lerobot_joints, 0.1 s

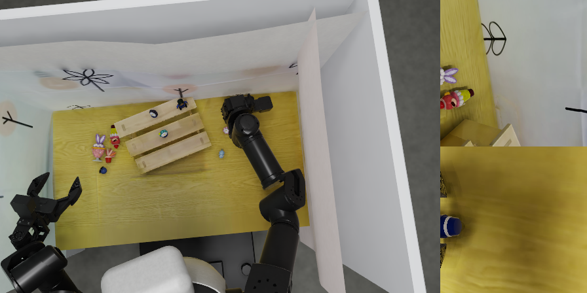R joints -47 -22 48 -57 -143 -11 -83, 506 -211 15, -12 11 -99, -98 -16 10, 44. L joints 19 9 30 -154 -13 74 -54, 375 340 236, 79 -21 -58, -24 -97 2, 92. Camera 273 -161 1349, 12 -1 -99, -10 -99 -1
{"right_j1.pos": -47.3, "right_j2.pos": -22.0, "right_j3.pos": 47.5, "right_j4.pos": -56.6, "right_j5.pos": -143.0, "right_j6.pos": -11.2, "right_j7.pos": -83.2, "right_grip.pos": 48, "left_j1.pos": 19.4, "left_j2.pos": 8.9, "left_j3.pos": 29.6, "left_j4.pos": -154.0, "left_j5.pos": -12.8, "left_j6.pos": 74.4, "left_j7.pos": -54.3, "left_grip.pos": 100}

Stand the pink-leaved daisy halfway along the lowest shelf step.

{"right_j1.pos": -47.7, "right_j2.pos": -23.3, "right_j3.pos": 57.5, "right_j4.pos": -66.1, "right_j5.pos": -140.1, "right_j6.pos": -23.0, "right_j7.pos": -83.0, "right_grip.pos": 49, "left_j1.pos": 19.4, "left_j2.pos": 8.9, "left_j3.pos": 29.6, "left_j4.pos": -154.0, "left_j5.pos": -12.8, "left_j6.pos": 74.4, "left_j7.pos": -54.3, "left_grip.pos": 100}
